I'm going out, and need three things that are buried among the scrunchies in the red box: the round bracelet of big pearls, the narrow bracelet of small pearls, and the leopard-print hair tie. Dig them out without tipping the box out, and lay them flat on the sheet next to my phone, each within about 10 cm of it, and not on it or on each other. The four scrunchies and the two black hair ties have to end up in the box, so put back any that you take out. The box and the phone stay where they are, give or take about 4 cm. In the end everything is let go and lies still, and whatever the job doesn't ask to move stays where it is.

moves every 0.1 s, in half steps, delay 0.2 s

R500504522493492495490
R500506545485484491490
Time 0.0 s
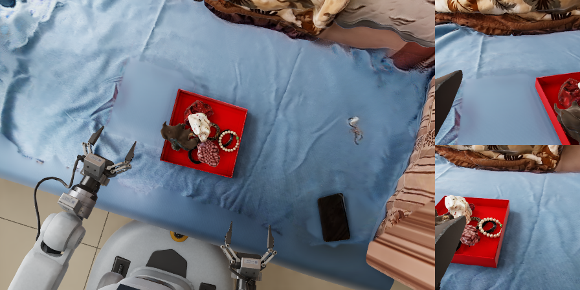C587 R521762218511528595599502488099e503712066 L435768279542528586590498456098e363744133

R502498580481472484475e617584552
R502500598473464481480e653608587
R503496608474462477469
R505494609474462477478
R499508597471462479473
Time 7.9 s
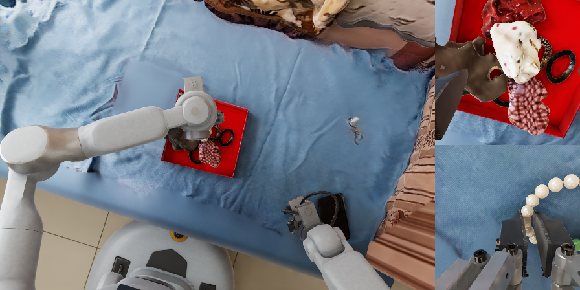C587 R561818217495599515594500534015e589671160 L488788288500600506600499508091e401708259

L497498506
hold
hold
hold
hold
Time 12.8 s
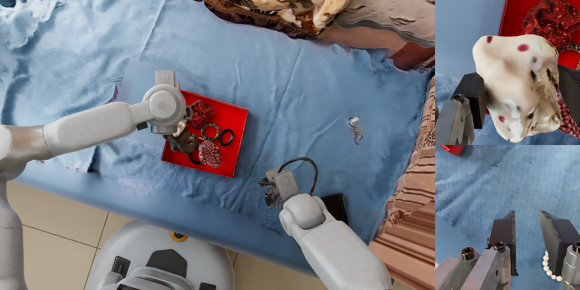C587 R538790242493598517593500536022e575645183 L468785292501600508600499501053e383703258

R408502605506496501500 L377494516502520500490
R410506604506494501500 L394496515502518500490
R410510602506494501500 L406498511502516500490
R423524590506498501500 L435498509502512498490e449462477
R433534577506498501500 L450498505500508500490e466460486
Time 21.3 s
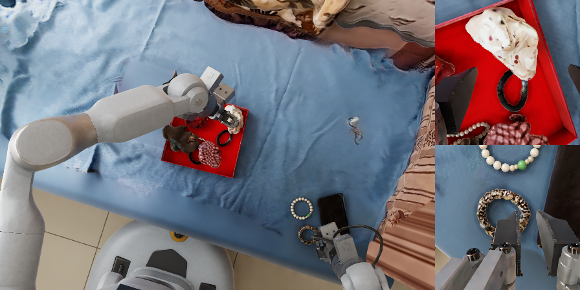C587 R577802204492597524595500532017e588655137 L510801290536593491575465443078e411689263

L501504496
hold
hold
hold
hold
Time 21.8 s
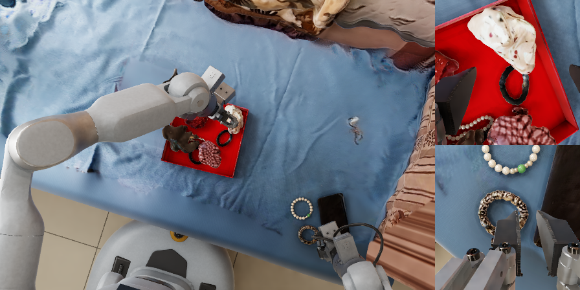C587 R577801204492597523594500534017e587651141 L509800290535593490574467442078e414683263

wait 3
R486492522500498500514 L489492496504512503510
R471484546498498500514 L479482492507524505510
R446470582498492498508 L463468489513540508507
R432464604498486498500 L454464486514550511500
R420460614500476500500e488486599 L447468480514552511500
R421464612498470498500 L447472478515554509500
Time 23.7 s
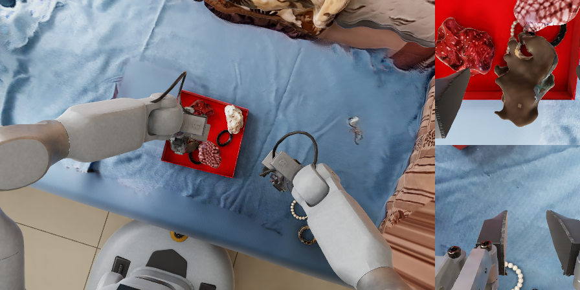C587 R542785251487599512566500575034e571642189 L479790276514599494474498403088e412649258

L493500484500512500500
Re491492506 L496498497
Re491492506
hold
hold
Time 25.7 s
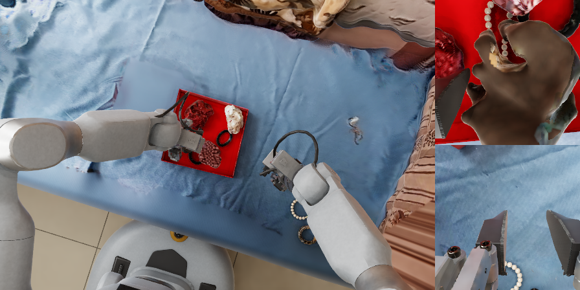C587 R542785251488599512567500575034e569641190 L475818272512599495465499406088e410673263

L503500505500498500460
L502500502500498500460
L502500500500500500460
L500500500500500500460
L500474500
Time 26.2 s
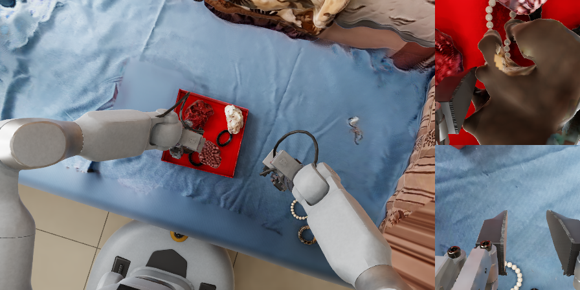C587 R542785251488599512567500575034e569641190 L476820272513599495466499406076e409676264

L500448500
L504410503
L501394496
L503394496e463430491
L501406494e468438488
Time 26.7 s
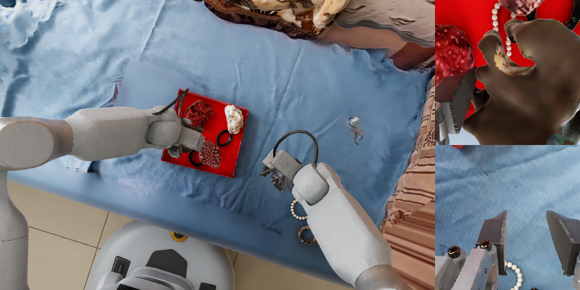C587 R542785251488599512567500575034e569641190 L476808273512599495466499406076e406669263

L501430496
L502448498
L499476496
L500490498
hold
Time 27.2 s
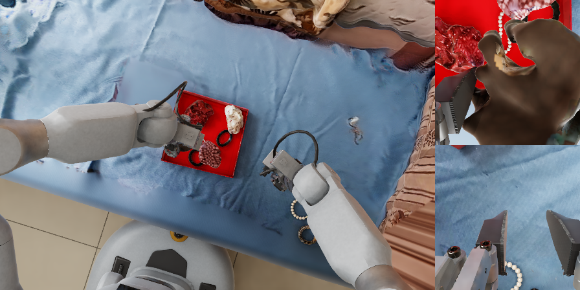C587 R542785251488599512567500575034e569641190 L476790273513599495466499406076e400656261

hold
hold
L474498508
L448496517
R472504511500496500500 L411496531
R443508522500494500500 L390494535
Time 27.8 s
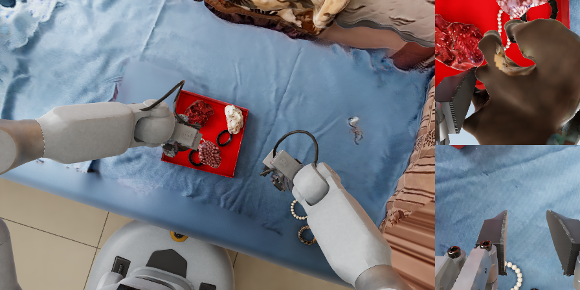C587 R542785251488599512567500575034e568641191 L473789274513599495466499406076e397654260

R399512539498490500500 L377492539
R378518547498486498500e434518584 L379492537
R362518554498484498500 L379492537
R365520551496486497500 L379492539
R366520555498486498500 L394494536
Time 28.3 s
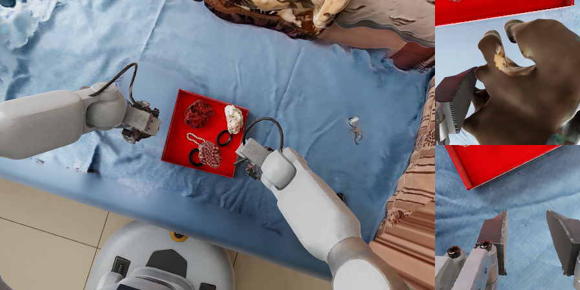C587 R522788260488599510561499579034e559643203 L445787283513599495465499406076e379650256

R366520557500486498500 L408494534e434508474
R381524551500488500500 L433496524e447512480
R394526546498490500500 L454496520
R427524531 L480496511
R443518524500496500500e470538521 L491498506
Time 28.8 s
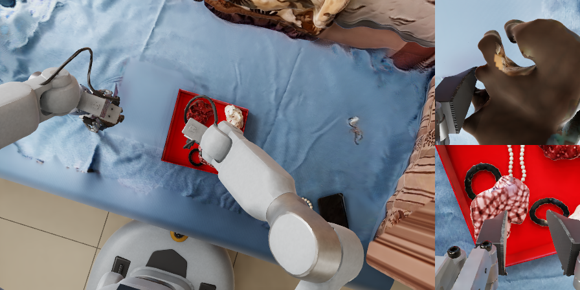C587 R491793272489599507552499586034e539651221 L422786290512599494466499406076e364650250

R475510512e494524509
R487504504
hold
hold
R499502496
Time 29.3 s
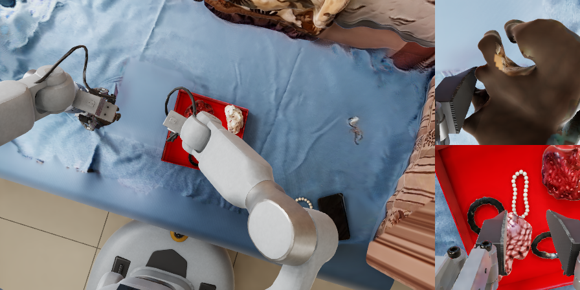C587 R482796277490599507550499587034e533657225 L420785291512599494466499406075e362650249

hold
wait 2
R500528500
R498556500500502500500
R498588502
R498602502500504500500
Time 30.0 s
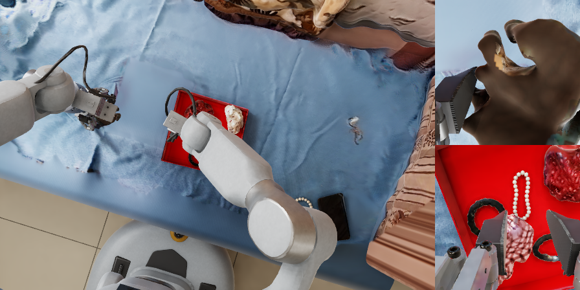C587 R481799276489599507550499587034e532660226 L420785291512599495466499406075e362650249

R502590502e499588506
R504570503e504574501
R499544506
R499530506
R499514506500500500466
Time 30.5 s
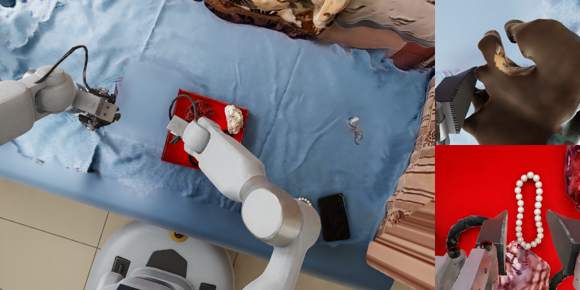C587 R481819276490599506551500586034e531677228 L420785291512599495466499406075e362650249

R500506502500500500466
R500502500500500500476
R500502500500498498488
R500502500500498498488
R498500500500500500488e504504499
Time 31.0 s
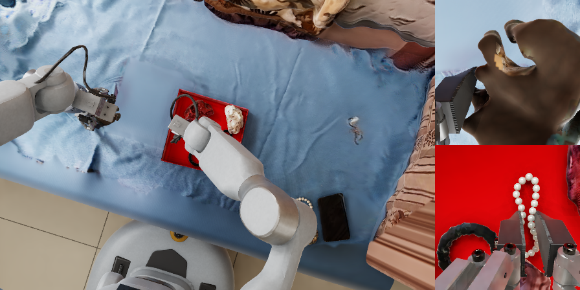C587 R481822277489599507552500586013e530680228 L420785291512599495466499406075e362650249

R491478504e509492497
R484456511
R483416515
R490390512
R495386507
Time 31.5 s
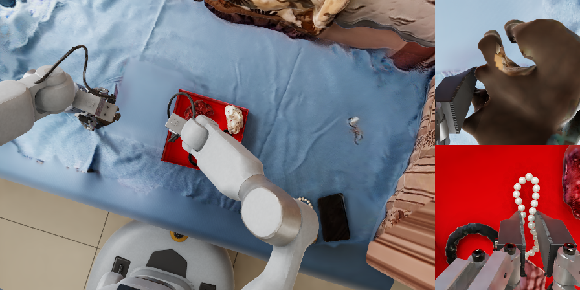C587 R480816277490599506552500586013e531677227 L420785291512599495466499406075e362650249

R500394502
R500422498
R500442500
R500470498
R500486502e494482499
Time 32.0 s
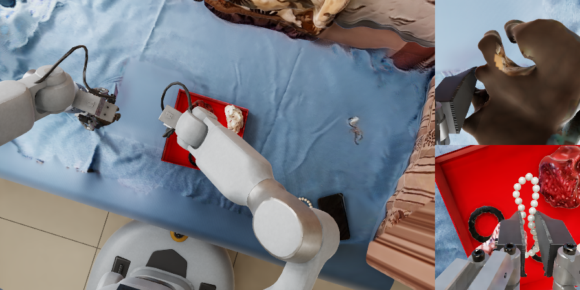C587 R479794279490599507552500586013e535661225 L420785291512599494466499406075e362650249

Re494490501
hold
hold
hold
R528500491502504498490
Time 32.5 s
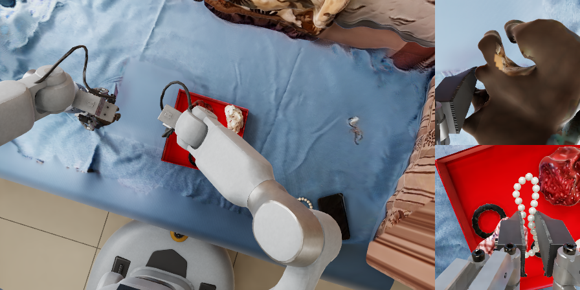C587 R479791279489599506552500586013e536658224 L420785291512599495466499406075e362650249

R556502482500510500490
R596506467500518500490
R619506463500522500490e567472457
R631508453498524500490e566468451
R634508455498524498490
R633508453500524500490 L526504491
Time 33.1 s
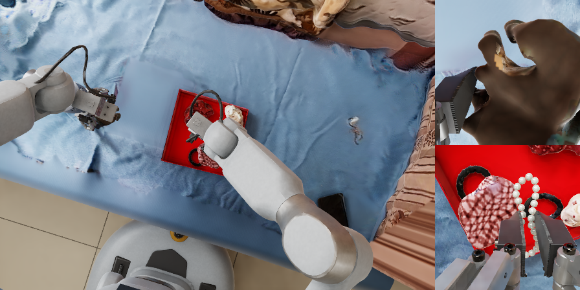C587 R499792273490599508562499578013e547654217 L420785291512599495466499406075e363650249

R631508453500524500490 L554510481
R631508453500524500490e550480446 L594516464
R630508457500524500490e542478451 L614522454
R634508455498526500490 L627524448e561534535
R636508456498526500490 L627524448e565540534
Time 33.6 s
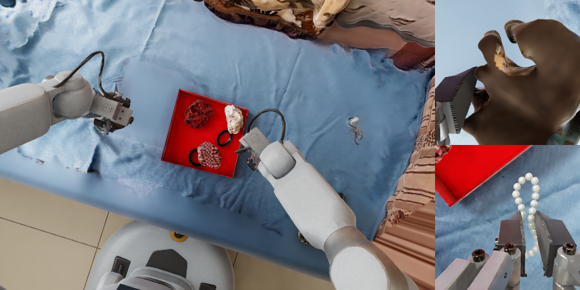C587 R531794262492599510577499564013e563650203 L433787288512599495467500406075e369652253

R635510460500524498490 L629524448
R635512460502524498490 L629522452
R631524459500520500490 L617534458
R631534461500518500490e528526469 L608546463
R620556465500512498490 L567576476
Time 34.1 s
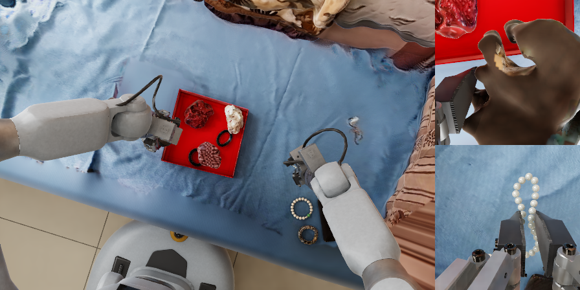C587 R563796251494599511588500547013e574651190 L464793276513599495466499406075e388660261

R612572464498506498490 L534594490e557562510
R576578473 L506596499e540558505
R550576485 L502582500
R517558495e505552505 L499560504
R506540501e504540501 L500544500
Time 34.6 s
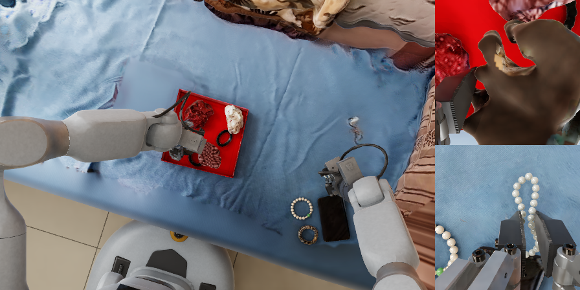C587 R588813243495599511591500541013e578662188 L476814271513599494466499406075e403674264

R501518506502500500521 L502522500502500498517
R502506502502500500521 L502508498500500500517
R502500502502500500518 L503500496500500500515
R502500500500500500506 L502500498500500500505
hold
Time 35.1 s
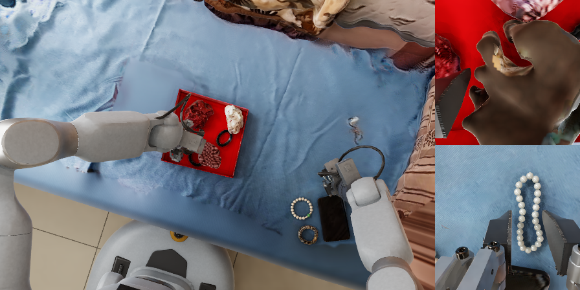C587 R589818243495599511591500541031e579668188 L476820272513599495466499406091e405680264

hold
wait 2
R500476500 L500470498
R500452500 L500440498
R495416505 L497396506
R489396504 L489374504
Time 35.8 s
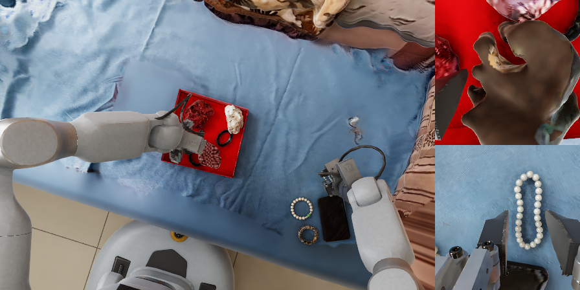C587 R589815244495599511591500541032e579666187 L476816271512599495466499406091e404677264

R477402516e505436460 L472382511
R467420523e499450473 L455404512
R466446520 L453436510
R472458517 L468452508e483442483
R484480507 L484478501e502460488
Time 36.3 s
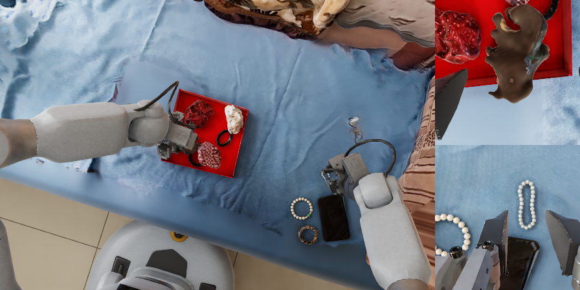C587 R585795247496599511591499541032e580653181 L470790274513599495466499406091e394658261

R493492505e493488507 L493492505
Re493492507
hold
hold
hold
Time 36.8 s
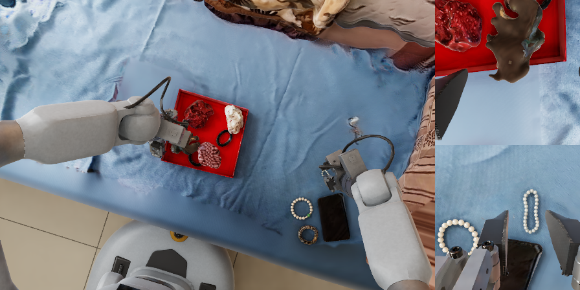C587 R583791248495599511591500541032e578649181 L467786274513599495466499406091e392652259

hold
hold
hold
hold
hold
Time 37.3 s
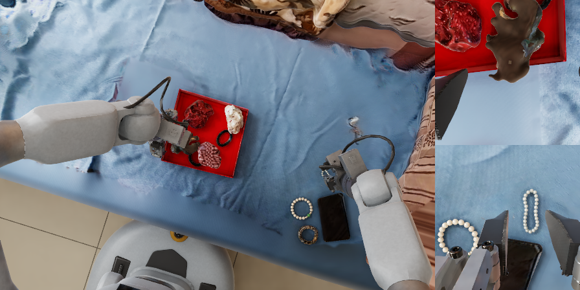C587 R582791248495599511591500541032e578649181 L467786274513599495466499406091e392652259

hold
hold
hold
hold
hold
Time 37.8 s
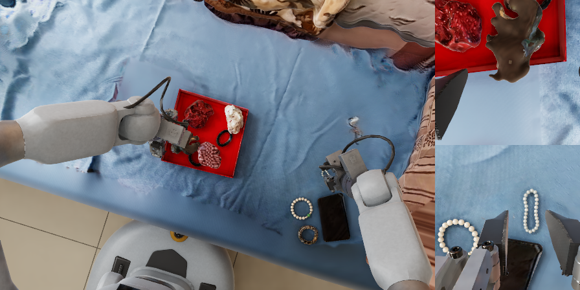C587 R582791248495599511591500541032e578649181 L467786274513599495466499406091e392652259

hold
hold
hold
hold
hold
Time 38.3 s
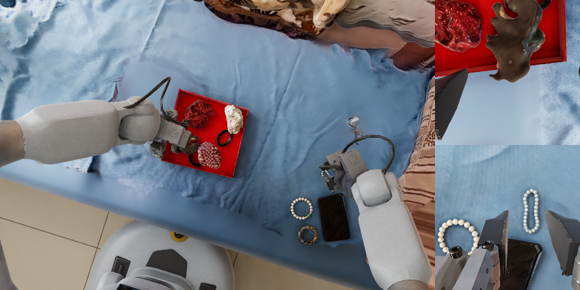C587 R582791248495599511591500541032e578649181 L467786274513599495466499406091e392652259

done
